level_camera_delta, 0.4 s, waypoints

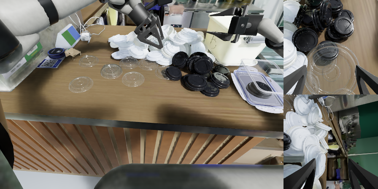R 245 176 515, -78 18 60, 1 -95 30, 48. L 67 223 482, 68 72 -14, -15 -5 -99, 73. Base. Camera 373, 0 72 70, 100 -1 0

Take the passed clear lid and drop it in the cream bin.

R459514475517474489499 L528488510498502495498 B500500500
